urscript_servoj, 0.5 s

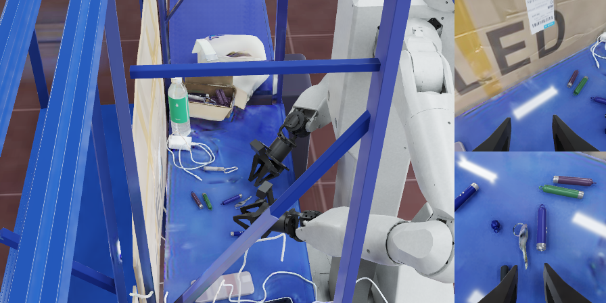R joints 14 -32 44 122 -28 -36 -24, 344 10 57, 64 42 -64, 53 -85 -3, 23. L joints 5 79 -61 -124 42 -16 -24, 400 225 146, 82 -50 -29, -55 -82 -14, 37. Camera 503 1522 1564, -4 -74 -68, -100 5 0
servoj([0.2452, -0.5528, 0.7609, 2.1241, -0.4867, -0.6326, -0.4104]) # right
rq_move(190) # right
servoj([0.0865, 1.3760, -1.0632, -2.1555, 0.7243, -0.2813, -0.4242]) # left
rq_move(151) # left

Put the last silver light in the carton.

servoj([0.3302, -0.5150, 0.6011, 2.1018, -0.6179, -0.5152, -0.5156]) # right
rq_move(167) # right
rq_move(149) # left
